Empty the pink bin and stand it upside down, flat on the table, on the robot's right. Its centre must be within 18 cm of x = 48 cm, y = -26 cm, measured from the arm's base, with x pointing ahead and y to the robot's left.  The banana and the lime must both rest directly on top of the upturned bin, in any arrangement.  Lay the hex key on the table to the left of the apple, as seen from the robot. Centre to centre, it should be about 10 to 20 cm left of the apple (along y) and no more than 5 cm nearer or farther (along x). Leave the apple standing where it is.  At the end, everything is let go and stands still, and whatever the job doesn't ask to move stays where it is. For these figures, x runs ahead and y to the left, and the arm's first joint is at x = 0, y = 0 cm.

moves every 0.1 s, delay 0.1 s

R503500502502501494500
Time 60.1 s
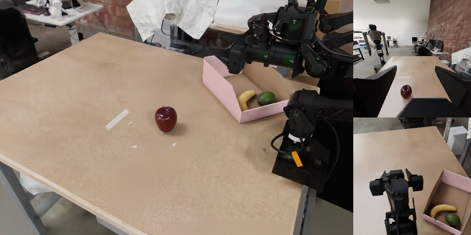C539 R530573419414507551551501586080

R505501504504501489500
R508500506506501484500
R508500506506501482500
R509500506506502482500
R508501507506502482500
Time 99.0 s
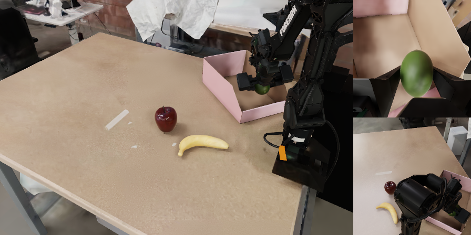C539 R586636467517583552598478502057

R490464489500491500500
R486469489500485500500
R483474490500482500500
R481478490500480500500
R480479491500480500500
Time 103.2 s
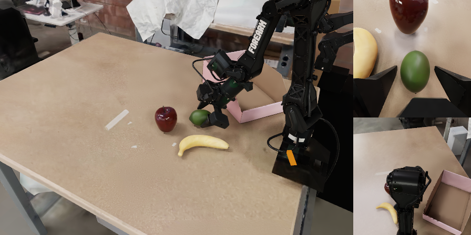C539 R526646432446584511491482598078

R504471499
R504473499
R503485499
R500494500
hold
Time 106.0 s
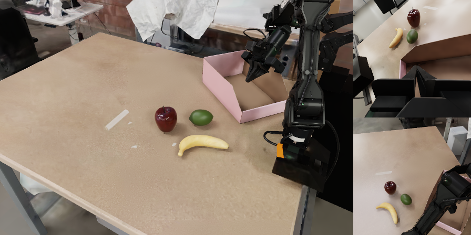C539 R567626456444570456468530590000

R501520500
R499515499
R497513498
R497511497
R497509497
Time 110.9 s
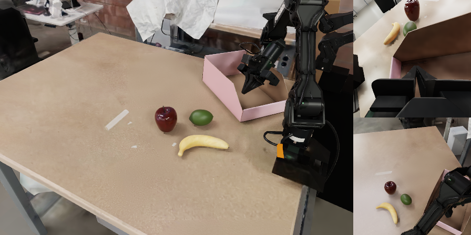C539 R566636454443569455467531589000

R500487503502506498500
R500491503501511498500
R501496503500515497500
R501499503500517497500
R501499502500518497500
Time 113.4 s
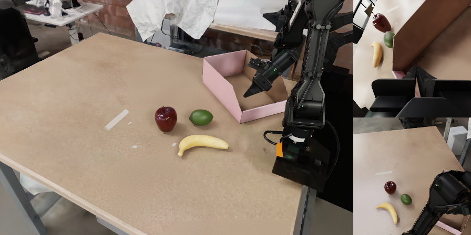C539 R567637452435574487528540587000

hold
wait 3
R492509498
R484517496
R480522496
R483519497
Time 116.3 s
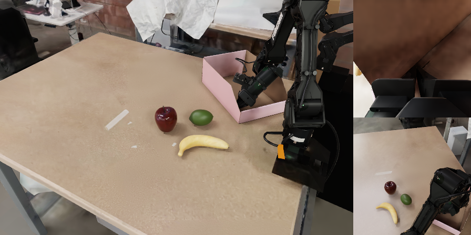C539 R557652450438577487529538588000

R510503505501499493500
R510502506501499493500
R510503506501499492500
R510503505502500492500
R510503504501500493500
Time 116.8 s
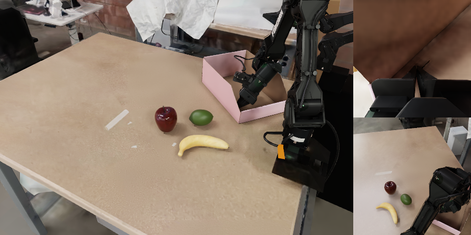C539 R560652452446583486530535589000

R511503505501500493500
R511503506501500492500
R511503505501500492500
R500500500500500500500
R500500500500500500500
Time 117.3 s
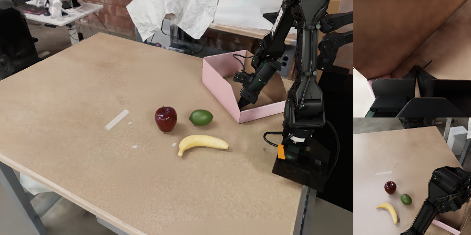C539 R562652453452587486532532589000

R497503497
R498501498
R499501498
R503502501500500498500
R506503502501500497500
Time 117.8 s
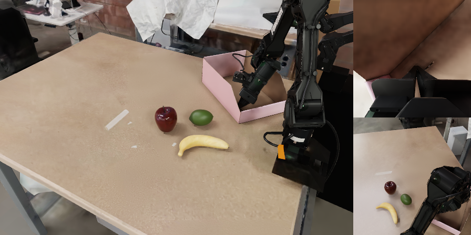C539 R562652453453587487533531589000

R507502504501500496500
R508502504501500495500
R509502506501501494500
R510502505501501494500
R511502505501500493500
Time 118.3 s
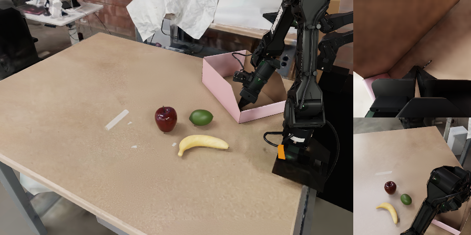C539 R564652454457589488534529590000

R511502505501501492500
R510502505501501492500
R510502505501501492500
R510502505501501492500
R510502505500501493500
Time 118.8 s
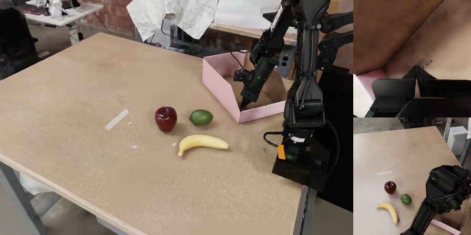C539 R568652456467594490537523590000

R511502505500501493500
R510501505501501493500
R509498504500502493500
R508497504500502494500
R507495503500501496500
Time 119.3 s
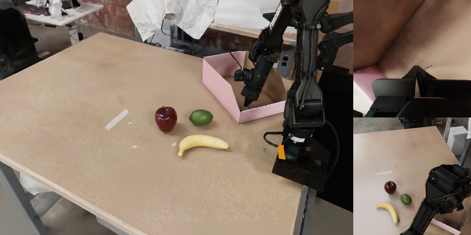C539 R572652458478597490541518589000

R503493502500500498500
R502491503501501498500
R502490502501501498500
R501479501500504498514
R501470500500507497505
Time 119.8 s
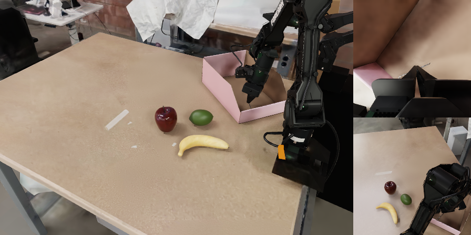C539 R574648459482598492544516588001

R503474500500513496505
R505483498500517495500
R506492498500519494509
R506498497500519494507
R506501497500519495511
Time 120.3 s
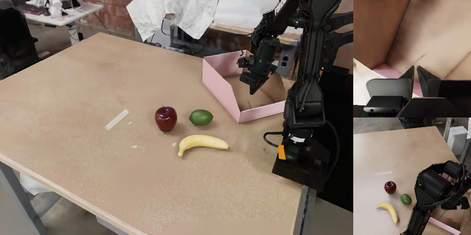C539 R576639458489599495566511575009

R506500498500519495507
R504500499500512496500
R503500499500511497507
R504500498500513496507
R504500499500512496500
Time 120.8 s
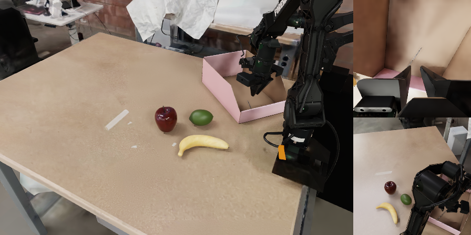C539 R578639457495600497583506556022

R504500499501512496506
R504500498501513496506
R503500498500511498500
R502500500500505499500
hold
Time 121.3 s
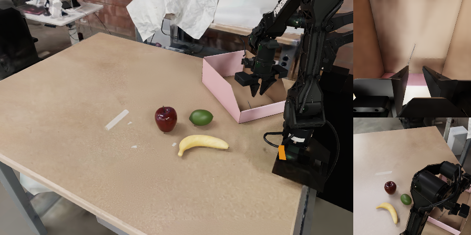C539 R580639456501600497593500537029

hold
hold
hold
R497511501500504500512
R494521502500510500512
R495527501500508500507
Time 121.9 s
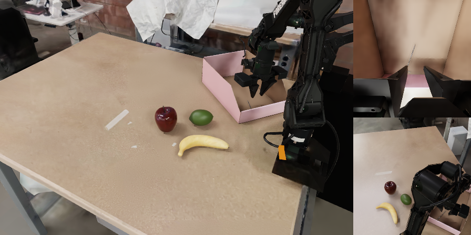C539 R579642457501600498594500535037

R498528500
R501522499
R500515499
R500510500
R500508500
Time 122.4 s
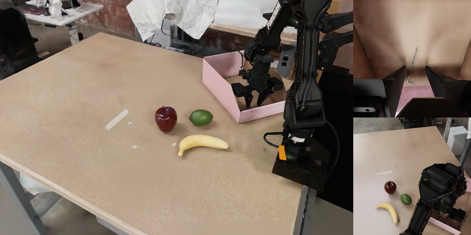C539 R578652457501600498596499529041

R500505499500500500460
R500503499500499500460
R500500500500500500471
R500500500500500500490
hold
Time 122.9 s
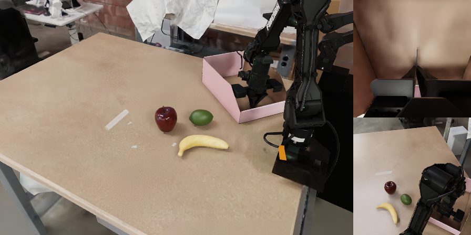C539 R577653456500600496596501530001

hold
R501493500
R501486500
R501471501
R501461501
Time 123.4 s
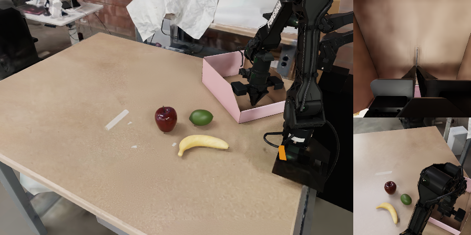C539 R578649456501600497596500529001

R501457502
R501460500501500500499
R500477501
R500492500
hold
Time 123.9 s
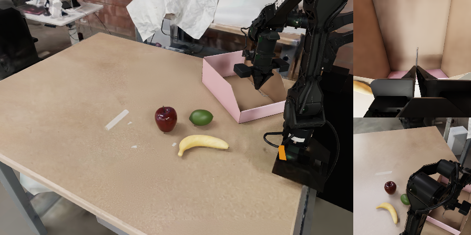C539 R578632457501600498596500529001

hold
R495495497500494500499
R491491493500488500499
R487487490500482500499
R486486490500480500499
R485485490500480500499
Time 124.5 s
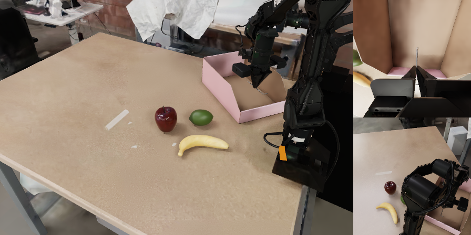C539 R575629455501600498589500546001

R484485489500479500499
R484485489500479500499
R485485489499480500499
R484485489500480500499
R484486488500480500499
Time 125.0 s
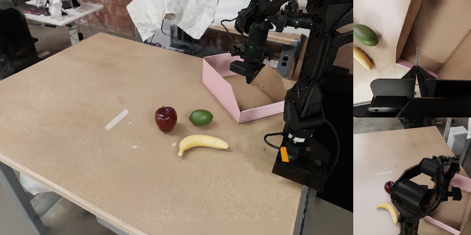C539 R567621449501600498567501574001

R483487487500480500499
R482488487499480500499
R480489486500479500499
R480490485500479500499
R478492484500480500499
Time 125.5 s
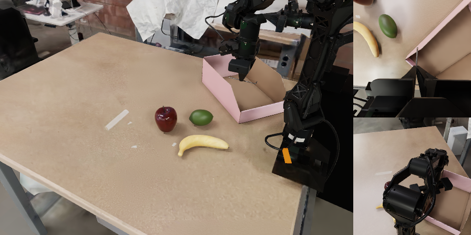C539 R558615443502600498537501593001

R477493485500480500499
R475495482500480500499
R473496481500480500499
R471498480500480500499
R471500479500479500499
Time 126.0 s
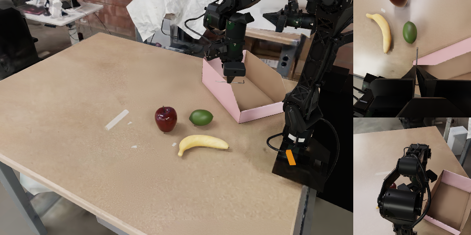C539 R545612434502600499503501600001

R470500478500479500499
R469500479500479500499
R470500479499480500499
R470500479499480500499
R470500479500480500499
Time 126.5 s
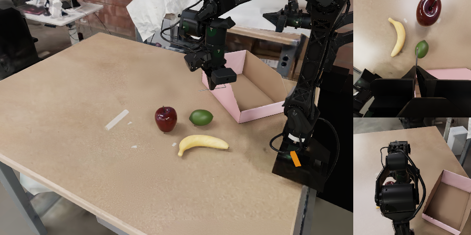C539 R531613424503600499468502595001

R470500479500480500499
R470501478500480500499
R470501478500479500499
R471501479500479500499
R471502480500480500499
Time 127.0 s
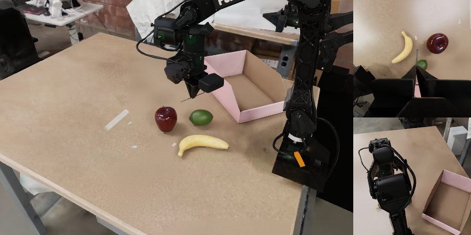C539 R516613413503600499437502578001

R472504480499480500499
R473506481500480500499
R474510482500480500499
R475512482500479500499
R476515483500479500499
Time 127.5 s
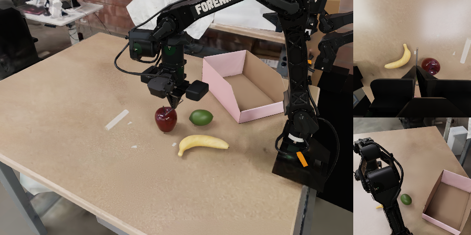C539 R502616404503600500414503552001

R478517484500480500499
R479520485500480500499
R480522486500480500499
R481524486500479499499
R482526486500479499499
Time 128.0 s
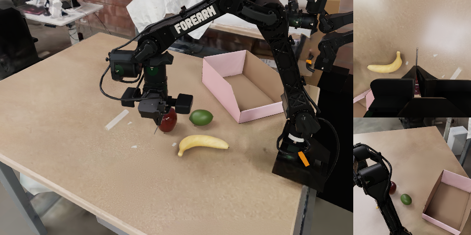C539 R492626396503600500402503519001

R482527487499480500499
R482527488499480500499
R482528488500480500499
R482530487500480500499
R489519492500488500499
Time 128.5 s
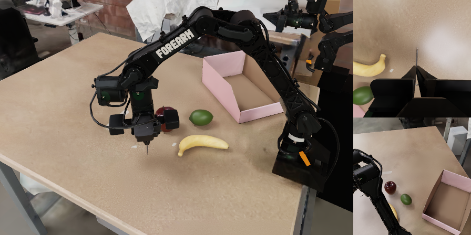C539 R483640390504600500401504483001

R494520496500494500499
R496528498500496500499
R498529498500496500499
R500522499
R501510499500500500515
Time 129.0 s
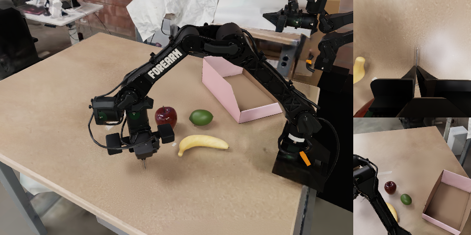C539 R481652388504600500404504473001

R501504500500500500515
R501502500500500500512
R501502500
R501502500
R502502500
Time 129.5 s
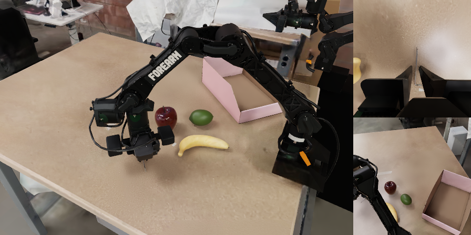C539 R481653388503600500404503472015

R501502499
R501493500
R501484500
R499473500500500500510
R499465500500500500510
R500465500500500500511
R500468500500500500505
R500482500
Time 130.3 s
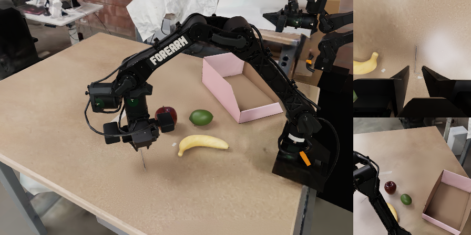C539 R481640388504600500404504472028

R499493500
hold
hold
R511497507502500501500
R521495513504499502500
R529495517506499502500
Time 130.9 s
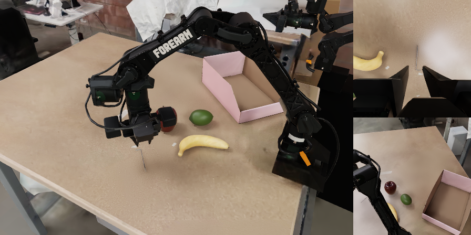C539 R483636389503600501404503472029

R530493519507499502500
R532494519507499502500
R531493520507499503500
R532494519507499503500
R532493519507499502500
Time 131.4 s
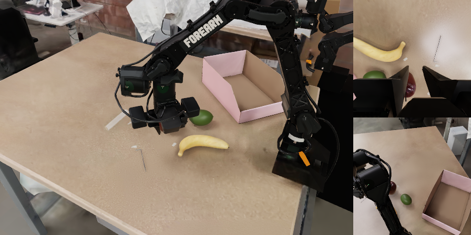C539 R498633399499599513404503471029

R520496512505499501500
R520496513505499502505
R526494516506499503505
R533494519507499502500
R521495512505499501500
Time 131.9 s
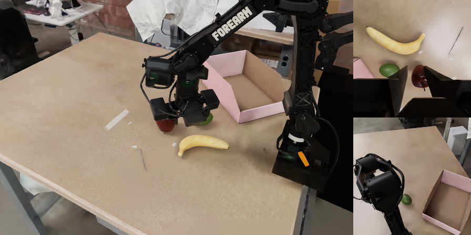C539 R511630407494597523405502469033

R520495512505499502500
R526494516506499502500
R532494520507499502500
R521496513504499501500
R520496512505499502500
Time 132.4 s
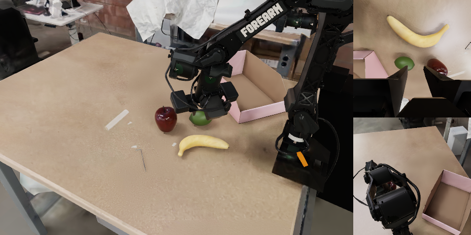C539 R524627414491594532406502467033

R525494516506499503500
R533494519507499502500
R520495512504499501500
R520496512505500502500
R526494516506499503500
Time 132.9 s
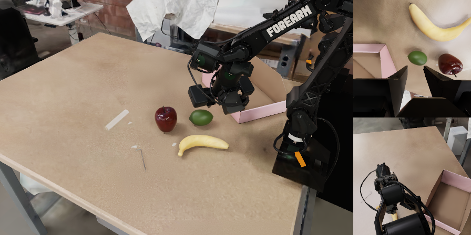C539 R535624421487591540406502466033

R533495519507499502500
R521496512505499501500
R520496511504499501505
R523494514505499502505
R525495514505499502500
